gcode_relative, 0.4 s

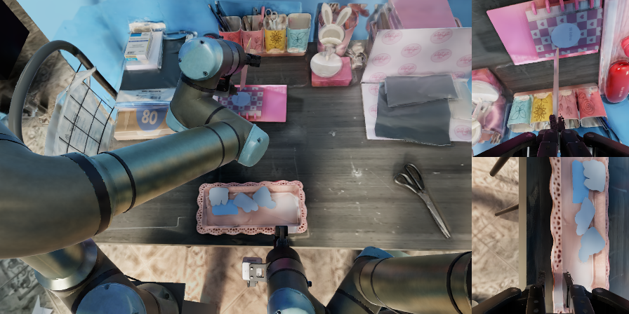R 194 -19 44, 60 5 -80, 80 0 60, 23. L 639 72 217, 68 -18 -71, 25 97 0, 2. Camera 17 -2 863, 44 11 -89, 5 -99 -10

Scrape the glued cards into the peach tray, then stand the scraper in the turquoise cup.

T1 G91 G1 X-13.9 Y-1.6 Z18.0 A0.0 B0.0 C0.0 S22.0
T2 G91 G1 X0.0 Y0.0 Z0.0 A0.0 B0.0 C0.0 S0.0
